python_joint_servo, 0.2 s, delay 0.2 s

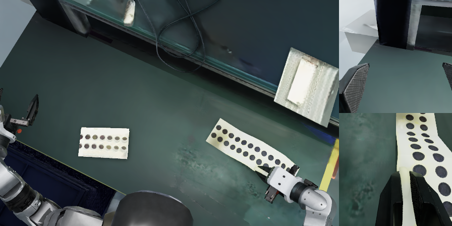R joints 4 -58 -2 12 21 -16 68, 215 -224 40, 34 71 -62, 94 -33 13, 9. L joints -3 34 68 -21 -10 55 -59, 238 392 182, 96 5 -26, 6 -100 1, 82. Camera 101 -6 959, 22 5 -97, 24 -97 0
right.servo_j([0.062, -1.009, -0.028, 0.216, 0.368, -0.274, 1.186])
right.gripper.move(0.009)
left.servo_j([-0.050, 0.601, 1.180, -0.365, -0.176, 0.964, -1.037])
left.gripper.move(0.082)

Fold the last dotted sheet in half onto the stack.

right.servo_j([0.119, -1.085, -0.104, 0.093, 0.456, -0.190, 1.193])
right.gripper.move(0.000)
